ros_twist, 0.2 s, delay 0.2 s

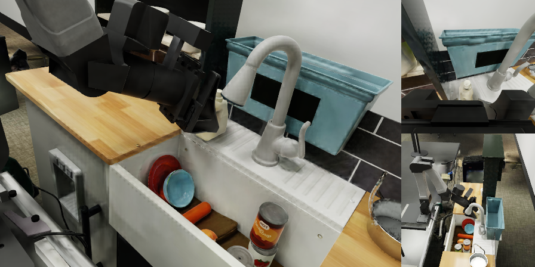R 360 -38 182, 90 -28 -34, -30 -96 1, 50. Camera -26 -315 442, 69 50 -52, 65 -74 15

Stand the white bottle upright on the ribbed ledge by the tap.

twist: {linear: {x: -0.054, y: 0.020, z: 0.016}, angular: {x: 0.00, y: 0.00, z: 0.00}}
gripper: {position: 0.049}
